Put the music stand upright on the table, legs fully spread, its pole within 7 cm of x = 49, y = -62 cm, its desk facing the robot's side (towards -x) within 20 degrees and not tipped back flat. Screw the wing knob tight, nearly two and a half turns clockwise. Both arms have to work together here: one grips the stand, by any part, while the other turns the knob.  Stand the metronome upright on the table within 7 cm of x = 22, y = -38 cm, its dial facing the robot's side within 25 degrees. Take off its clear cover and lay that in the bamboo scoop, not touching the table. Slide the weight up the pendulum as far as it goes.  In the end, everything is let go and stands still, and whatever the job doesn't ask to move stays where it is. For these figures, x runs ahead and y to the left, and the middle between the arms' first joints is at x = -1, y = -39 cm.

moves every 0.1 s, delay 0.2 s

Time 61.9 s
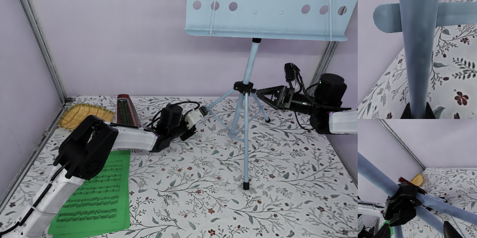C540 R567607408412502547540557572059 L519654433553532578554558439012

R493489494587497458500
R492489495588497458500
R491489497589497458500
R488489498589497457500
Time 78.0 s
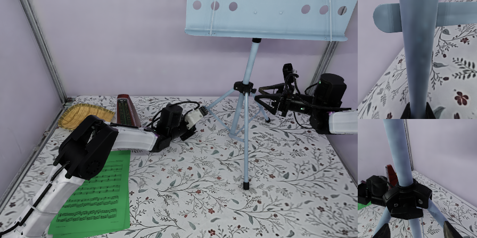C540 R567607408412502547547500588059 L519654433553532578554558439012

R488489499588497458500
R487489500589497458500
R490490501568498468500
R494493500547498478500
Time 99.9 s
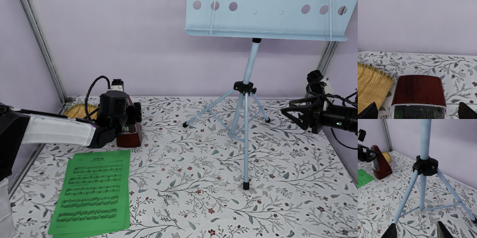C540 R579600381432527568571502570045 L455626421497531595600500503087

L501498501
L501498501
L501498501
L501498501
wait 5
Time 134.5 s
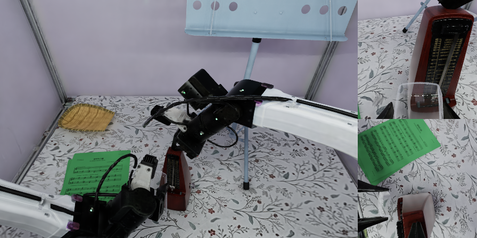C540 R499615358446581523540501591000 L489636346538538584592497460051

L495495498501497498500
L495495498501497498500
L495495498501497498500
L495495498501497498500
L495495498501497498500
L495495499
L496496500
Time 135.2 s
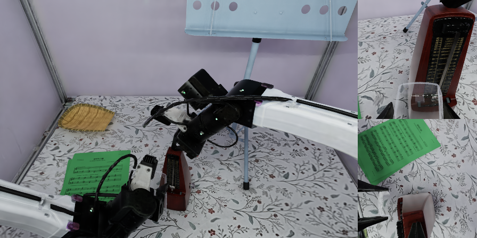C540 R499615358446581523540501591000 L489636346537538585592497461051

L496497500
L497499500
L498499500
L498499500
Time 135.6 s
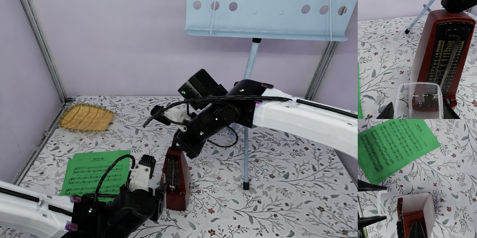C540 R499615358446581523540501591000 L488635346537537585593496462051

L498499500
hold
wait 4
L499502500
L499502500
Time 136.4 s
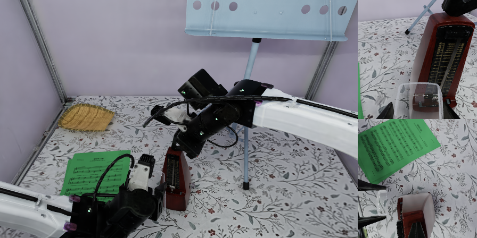C540 R499615358446581523540501591000 L488634346537537586593495462051

L499502500
R504491499 L485497503499502504500
R507482498 L471493506499504507500
R508480498 L470493506498504507500
R512476498 L466494507498506510500
R517476497 L467499506497509514500
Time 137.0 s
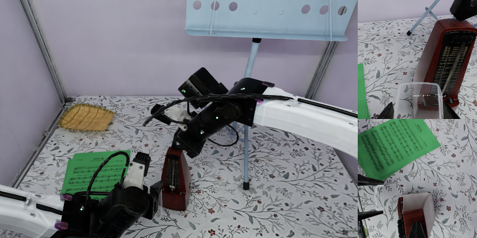C540 R499613358445580523540501591000 L484631346537536586593495462051

R517478496 L471508503496509515500
R522475494 L469506507496510516500
R529472494 L471506509495512517500
R529472495 L475511509495511517500
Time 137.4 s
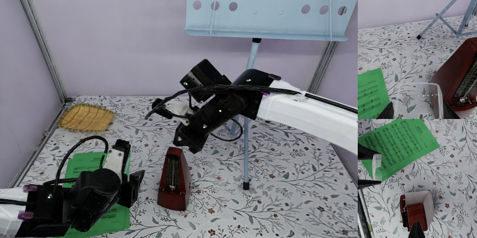C540 R501609356446581523540501591000 L473625350537537585592499461051

R538470494 L476511515495513517500
R544472491 L481513518494515518500
R537480491 L489514514494514516500
R540484489 L489510519495515515500
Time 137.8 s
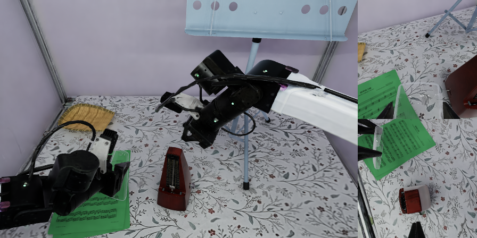C540 R507603356447581524542500591000 L463623356535543583591507458051

R541487488 L495503522496517514500
R537494488498497500500 L499497521497517510500
R540492488 L497495529498516511500
R539488488 L499498530497518511500
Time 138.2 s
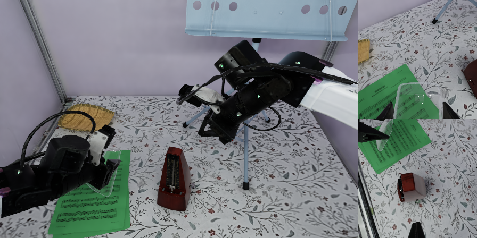C540 R516598354446580525542500591000 L456627361533552579587516453051

R537491487 L499499531497518511500
R537491487 L495499536497517512500
R536492486 L496498535497518512500
R537493486499497500500 L495497539497519513500
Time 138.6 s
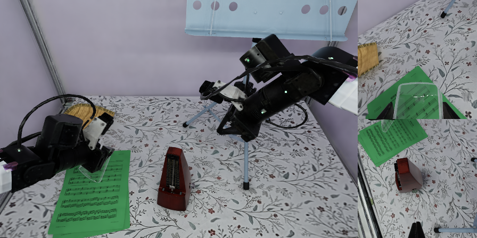C540 R528595352445580526542500591000 L449626373531558575581525448051

R530496488498497500500 L497498530498516510500
R529496487498497500500 L497499529498517510500
R529496486498497500500 L496500530497517510500
R534496486498497500500 L491499539497517511500
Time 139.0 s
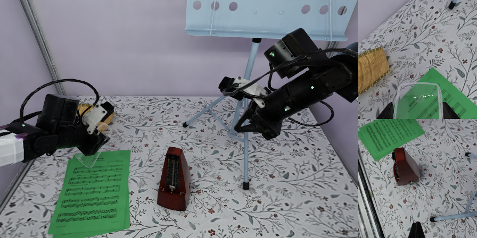C540 R537592351445579526543499591000 L444626384529564571574532441051

R529497487498497500500 L493500533498514508500
R519498488498497500500 L493502530497515509500
R509502488498496500500 L493503530496516510500
R504504491497497500500 L489501539496517511500
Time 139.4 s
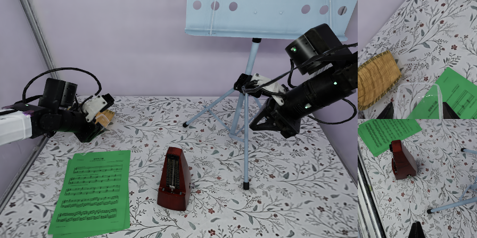C540 R545589349445579527543499590000 L440625395527569567565538434051

R503504492497497500500 L490502532497514508500
R503503493497498500500 L490507529496514509500
R503503493498498500500 L491509528495515509500
R503503494498498501500 L488507538496516511500
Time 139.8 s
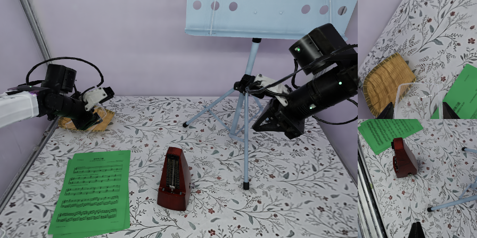C540 R546589348445579526542499591000 L436624405524573564556543429051

R503502494498498501500 L484512542496516512500
R503502494498498501500 L483517539495516513500
R503502494 L486520534494516513500
R503502494 L485523533494516513500
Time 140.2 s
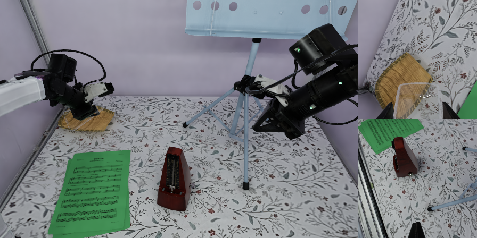C540 R546590348445580526542499591000 L430625418520578559543547423051

R503502494 L483526533494516514500
R503502495 L482527530494514514500
R503501496 L481530530494514515500
R502500497 L480532530493514515500
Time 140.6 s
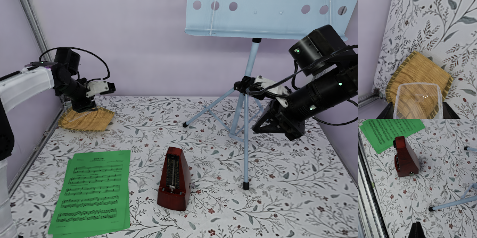C540 R546590348445580525541500591000 L427629428517582555529549418051

L483528526494513513500
L482531526494513513500
L481534522493512513500
L485528517494510510500
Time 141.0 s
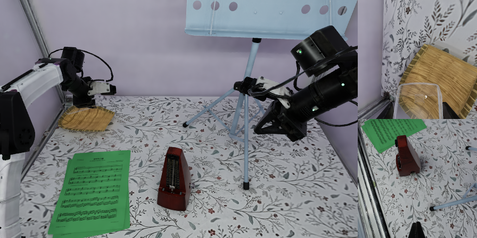C540 R546590347444580524540501592000 L422635440509585551512550414051

L487532512494509508500
L489535505493508506500
L492527505495506504500
L494528504497505502500
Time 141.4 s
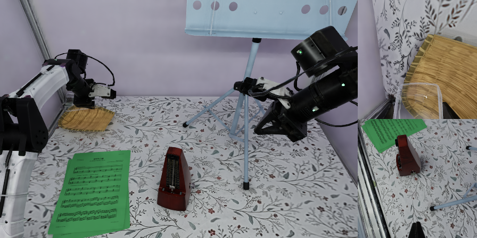C540 R546590347444580523540501592000 L418642446503587548501548412051

L496528501497504501500
L497527501498503500500
L497520502499503499500
L498514505501503498500
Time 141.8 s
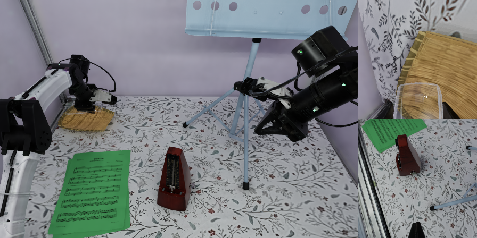C540 R547590347444580523540501592000 L417648446501589545497545411051

L498513505501503498500
L498515503501503498500
L498516502500503498500
L498515502500503498500
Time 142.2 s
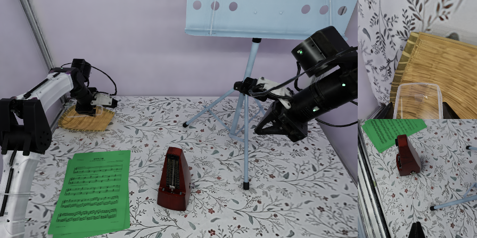C540 R547590347444580523540501592000 L417652446501589545497545411051

L497507504502503498500
L497505505502502498500
L497506503501502498500
L498501503501502498500
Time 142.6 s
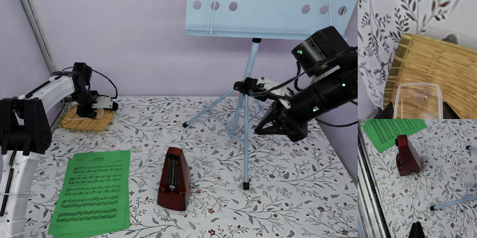C540 R547590347444580523540501592000 L417655446501590544496544410051

L498501503501503498500
L498501502501503498500
L498501502501502498500
L498501502501502498500
L498502502501502498500
L498502502501502498500
L498502502501502498500
L498501501500502498500
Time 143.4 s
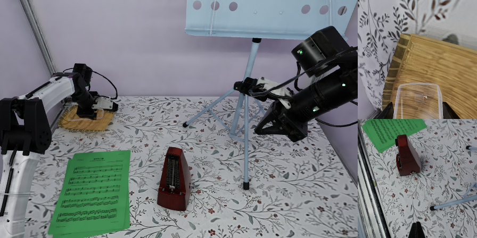C540 R547590347444580523540501592000 L417656446501590545496545411051

L498501501500502498500
L498501501500503498500
L498501501500502498500
L498501501500502498500
L498501501500502498500
L498501501500502498500
L499501501500503498500
L498501501
hold
L502501501500502498500
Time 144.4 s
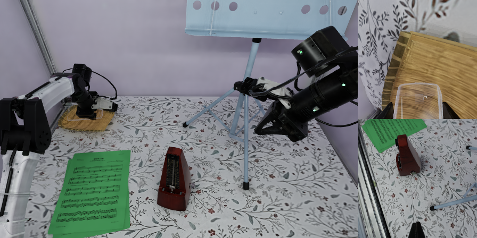C540 R547590347444580523540501592000 L416656447501589545496545411051

L504501501500502498500
L504501501500502498500
L504501501500502498500
L504501501500502498500
L504501501500502498516
L504501501500502498516
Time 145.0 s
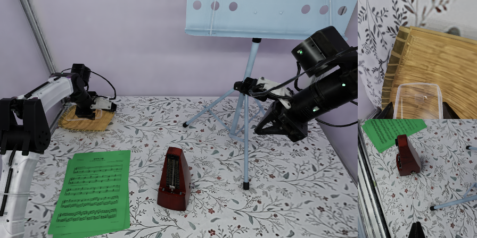C540 R547590347444580523540501592000 L415656447500589545496545411051

L504501501500502498513
L503501501
hold
hold
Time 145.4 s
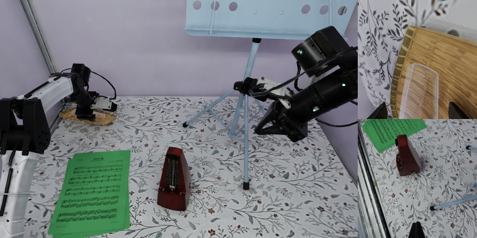C540 R547590347444580523540501592000 L416656447502589545495545411066

L501487499
L501473498501499499500
L505464490501497496500
L509465479500496493500
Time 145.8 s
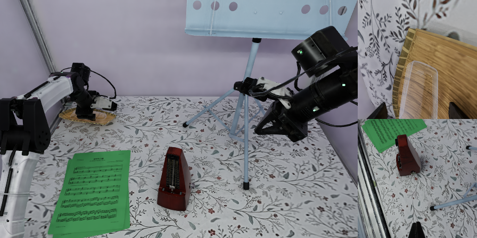C540 R547590347444580523540501592000 L416654447503589546495546411066

L514467466500493490500
L519462460503491487500
L522459461507489484500
L526459467510488483500
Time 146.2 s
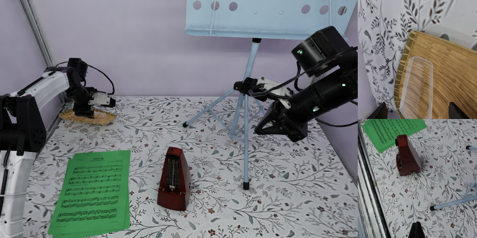C540 R547590347444580523540501592000 L417648441506590544499544410066

L525470478510490485500
L527476477509490485500
L527480474508489484500
L524483471507489484500
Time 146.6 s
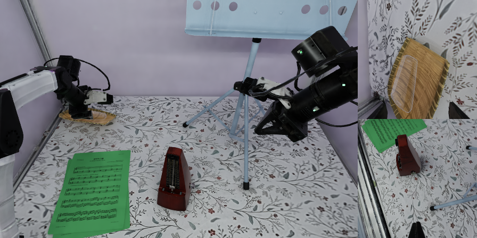C540 R547590347444580523540501592000 L421638430512586549513548413066

L526477470508489483500
L527473470510489482500
L527477468509489482500
L528481465508489482500
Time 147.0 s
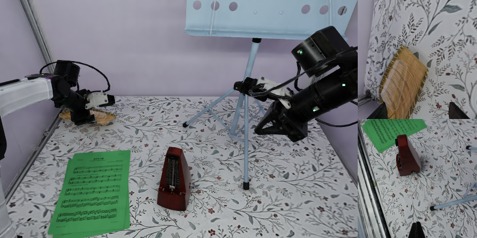C540 R547590347444580523540501592000 L427635420518583554526549417066

L528484465508488482500
L528487463508488482500
L521490475506490486500
L519491476506490486500
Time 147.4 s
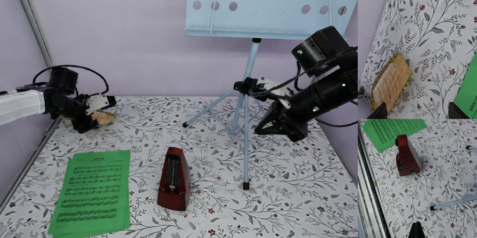C540 R547590347444580523540501592000 L434631408524576560539549422066

L518492475507489486500
L521499464506488485500
L518496470505489488500
L517492474507488487500
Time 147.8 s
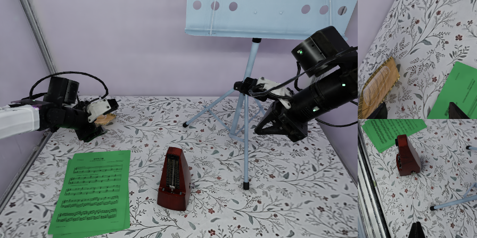C540 R547590347444580523540501592000 L440630398529571564549546426066

L515494474507487487500
L516502465506486486500
L513500471505488488500
L513496474506487487500
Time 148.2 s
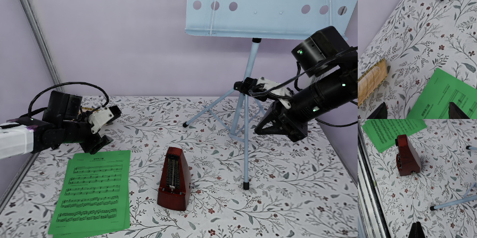C540 R547590347444580523540501592000 L447629387533565568558543431066

L512496474507485486500
L514501467506485486500
L515501463506485485500
L513498466506483484500
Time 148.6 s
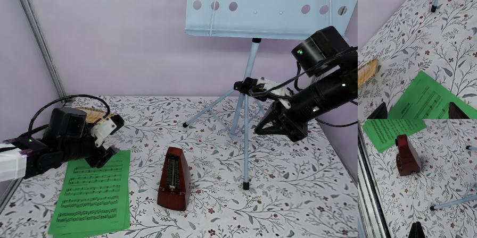C540 R547590347444580523540501592000 L452629378535560572565540435066

L507498475506483486500
L507500475506483485500
L506501475506482485500
L503501481505484487500
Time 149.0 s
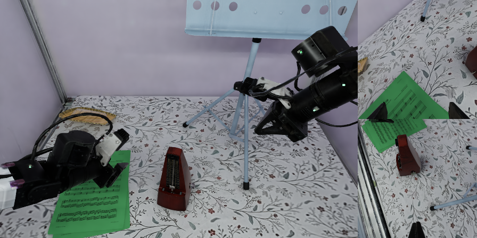C540 R547590347444580523540501592000 L460630364538553576573534440066

L504500479505484486500
L505499479506482485500
L501501483505484488500
L508505481505485487500
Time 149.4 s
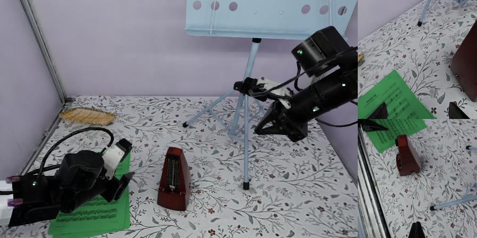C540 R547590347444580523540501592000 L466630355538547580579528446066

L508509484505482487500
L508510486505483489500
L516511485506485487500
L519505491507483484500
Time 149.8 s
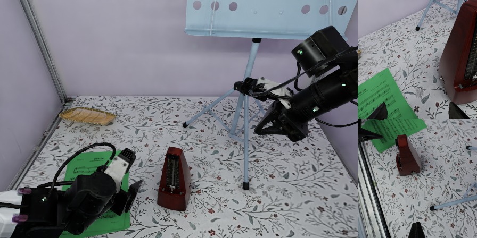C540 R547590347444580523540501592000 L472632347537542583584522451066

L519499494507484484500
L527498492507485483500
L525496495508485482500
L525499496508486483500
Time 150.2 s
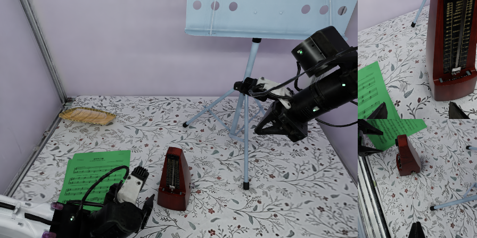C540 R547590347444580523540501592000 L479638341533539586589518458066

L513499498507489487500
L509497499506490488500
L508494500506490488500
L512497499506491490500
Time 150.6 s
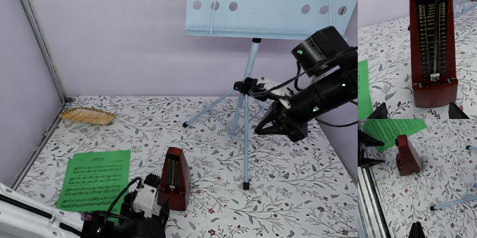C540 R547590347444580523540501592000 L488640339530534589593511464066

L510500498506492492500
L505500499505493493500
L503497499505493493500
L503497499505493494500
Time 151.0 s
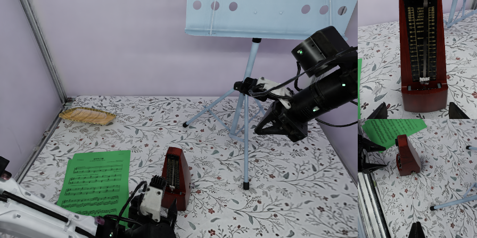C540 R547590347444580523540501592000 L493641338529531591594506468066

L504497498505493494500
L503499498505494495500
L499499499505494496500
L496498500505494497500
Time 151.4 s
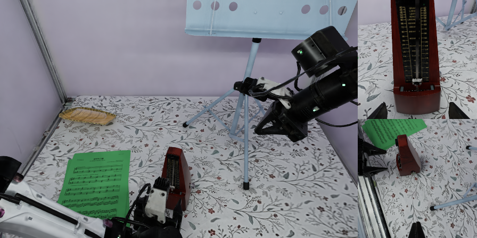C540 R547590347444580523540501592000 L495641338529529591595502469066

L495497500505495497500
L495496500505495497500
L495496500505495498500
L494497500505495498500
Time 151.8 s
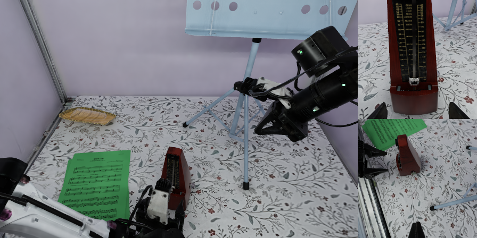C540 R547590347444580523540501592000 L497642338528529592596501470066

L494497500505495499500
L494497499504496499500
L494497499504496499500
L494497499504496499500
